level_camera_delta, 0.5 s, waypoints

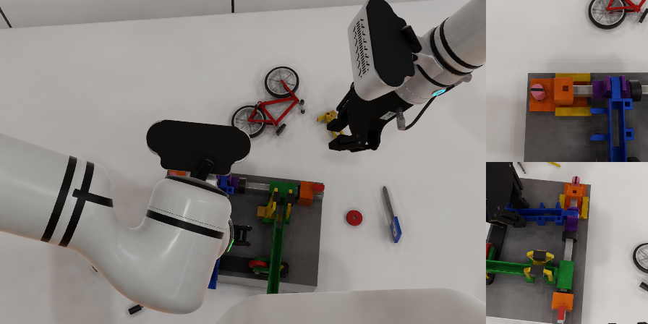R 126 627 335, -42 91 1, -2 -3 100, 21. L -33 672 214, 3 95 31, 99 0 -11, 21. Camera 753, 0 91 43, 100 0 0

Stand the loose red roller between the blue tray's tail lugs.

R564488485506481483511 L491442509498506486499
